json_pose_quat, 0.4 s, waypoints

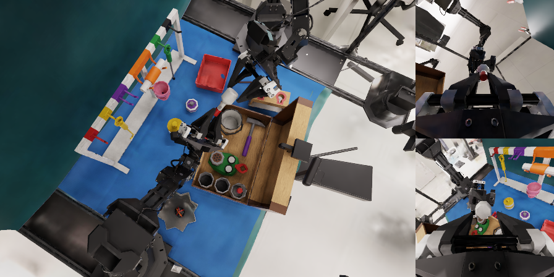R -43 -89 288, 41 81 -42, 73 -57 -37, 54. L -20 -24 247, 0 -90 43, 71 30 64, 18. Camera -118 201 891, 12 -22 -97, -87 -49 0
{"right": {"position": [-0.043, -0.089, 0.288], "rotation": [0.370, -0.795, -0.280, -0.391], "gripper": 0.054}, "left": {"position": [-0.020, -0.024, 0.247], "rotation": [0.780, 0.493, 0.208, -0.324], "gripper": 0.018}}

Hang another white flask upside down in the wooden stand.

{"right": {"position": [-0.038, -0.078, 0.289], "rotation": [0.374, -0.794, -0.275, -0.392], "gripper": 0.055}, "left": {"rotation": [0.780, 0.494, 0.207, -0.324], "gripper": 0.003}}
